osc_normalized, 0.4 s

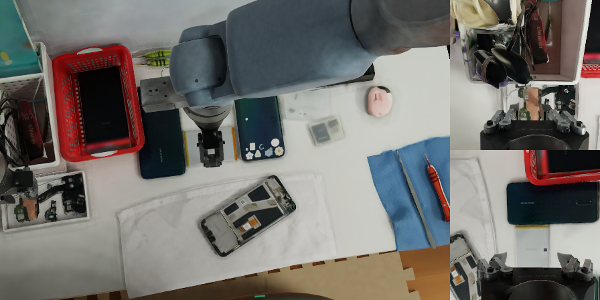R 429 15 43, -1 1 -100, 100 -4 -1, 82. L 373 326 49, 0 -1 -100, 1 -100 1, 34. Camera 118 33 1054, 28 -4 -96, -14 -99 0

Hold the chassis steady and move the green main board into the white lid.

[0.007, -0.005, 0.003, -0.004, -0.006, 0.004, -0.60, 0.018, 0.056, -0.072, 0.010, -0.013, 0.006, 0.65]
